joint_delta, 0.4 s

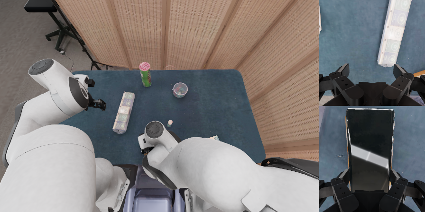R joints 29 5 19 -160 -4 163 -112, 242 33 49, -2 -1 -100, 87 49 -2, 72. L joints 61 -39 -41 -155 -28 121 -11, 338 371 242, -1 1 -100, 14 -99 -1, 85. Camera 149 0 854, 38 6 -92, 15 -99 -1

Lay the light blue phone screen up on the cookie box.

R517522477494441540547460 L499504502501496500503501
